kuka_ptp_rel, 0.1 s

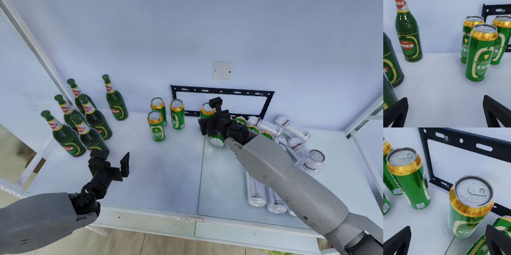R joints -31 -23 53 91 -46 -31 -17, 669 73 171, 73 49 -48, 55 -83 -1, 79. L joints -2 81 -51 -117 60 -29 -42, 457 390 155, 97 3 -24, 3 -100 -1, 80. Torso joints -37. Base. Head 8 52. Camera 149 68 767, 61 9 -79, 15 -99 0

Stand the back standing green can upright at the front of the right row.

R: PTP_REL {A1 0.00, A2 -0.19, A3 -0.27, A4 -0.08, A5 0.00, A6 0.00, A7 0.10}
R: GRIP(80.8)
L: GRIP(81.1)
